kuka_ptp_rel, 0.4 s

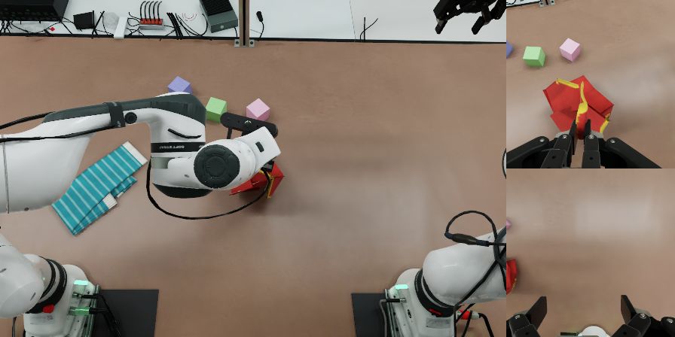R joints 2 3 -2 -79 3 78 -2, 539 -510 498, -8 4 -100, 5 -100 -4, 89. L joints -39 -4 -33 -122 32 134 -75, 276 -22 329, 49 -18 -85, -30 -95 3, 12. Camera -147 -15 1145, 44 -1 -90, 1 -100 2

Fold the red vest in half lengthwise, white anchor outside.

L: PTP_REL {A1 -5.54, A2 -4.57, A3 12.39, A4 -2.99, A5 -17.93, A6 12.93, A7 38.51}
L: GRIP(0.0)
